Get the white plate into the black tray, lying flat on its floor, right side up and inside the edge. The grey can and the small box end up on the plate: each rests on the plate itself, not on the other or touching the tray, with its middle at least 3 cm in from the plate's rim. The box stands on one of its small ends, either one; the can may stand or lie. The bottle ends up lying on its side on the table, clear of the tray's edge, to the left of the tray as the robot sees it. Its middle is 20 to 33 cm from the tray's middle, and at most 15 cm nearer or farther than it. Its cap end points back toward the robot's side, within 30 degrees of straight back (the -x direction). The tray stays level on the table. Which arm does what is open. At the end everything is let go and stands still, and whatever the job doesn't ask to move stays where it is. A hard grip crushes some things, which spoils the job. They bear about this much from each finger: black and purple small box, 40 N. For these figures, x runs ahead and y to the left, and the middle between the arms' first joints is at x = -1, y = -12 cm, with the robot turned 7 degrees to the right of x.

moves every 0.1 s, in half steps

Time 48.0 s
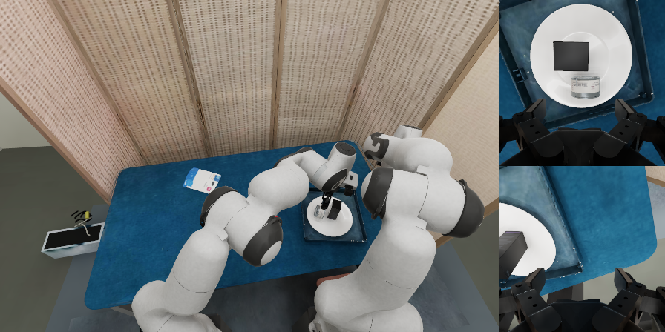C552 R629739382486591462594500465085e585621316 L575743388500600500464500407085e489640314

L498492498
L498492500
L498492500
L498492500
L496494499
L496496499
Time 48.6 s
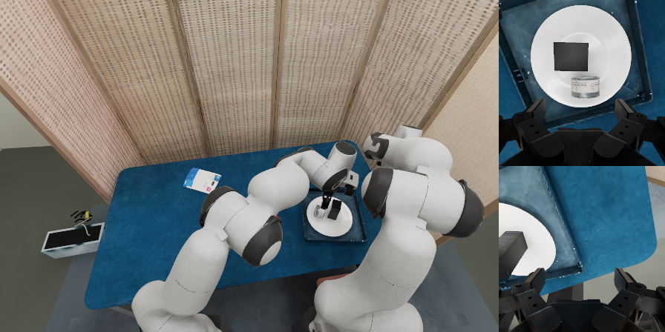C552 R629739382486591462594500465085e585621316 L575742388500600500464500407085e489639314

hold
hold
hold
hold
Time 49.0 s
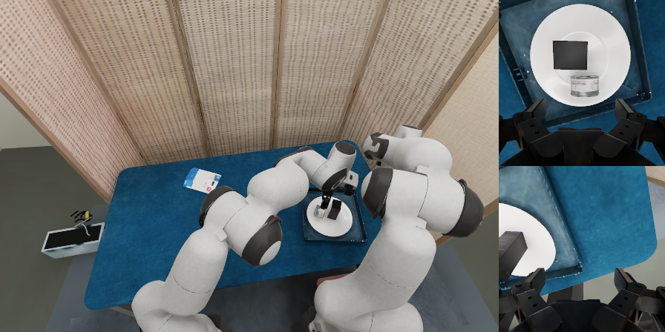C552 R630739382486591462594500465085e585621317 L575742388499600500464500407085e489639314

hold
hold
hold
hold
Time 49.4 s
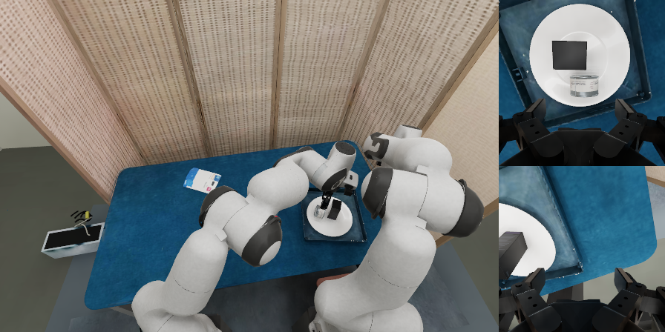C552 R630739382486591462594500465085e585621317 L575742388499600500464500407085e489639314

hold
hold
hold
hold
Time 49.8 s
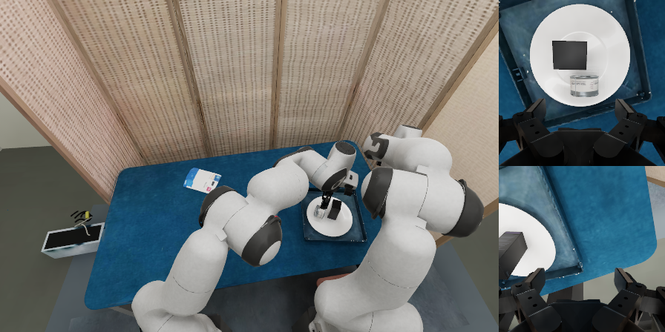C552 R630739382486591462594500465085e585621317 L575742388500600500464500407085e489639314

hold
hold
hold
hold
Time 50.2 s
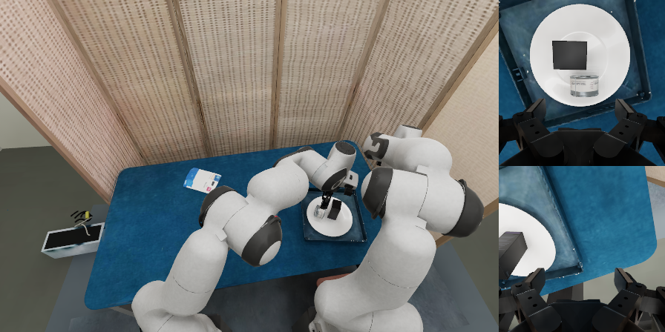C552 R630739382486591462594500465085e585621317 L575742388500600500464500407085e489639314

done
